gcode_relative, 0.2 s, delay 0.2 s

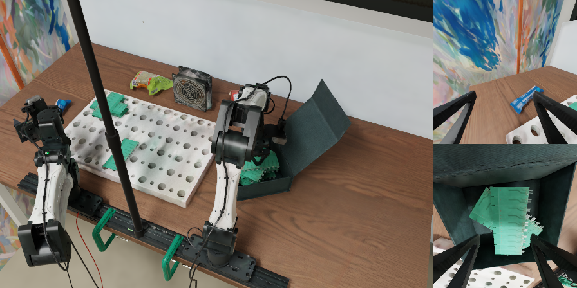R 351 -228 99, 2 -12 -99, -86 -52 5, 81. L 121 445 207, 36 93 -6, 93 -36 -6, 91. Camera -445 -429 1050, 61 26 -75, 40 -92 1

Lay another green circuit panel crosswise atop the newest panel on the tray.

T1 G91 G1 X0.2 Y-0.8 Z-5.7 A0.0 B0.0 C0.0 S79.7
T2 G91 G1 X0.0 Y0.0 Z0.0 A0.0 B0.0 C0.0 S90.8
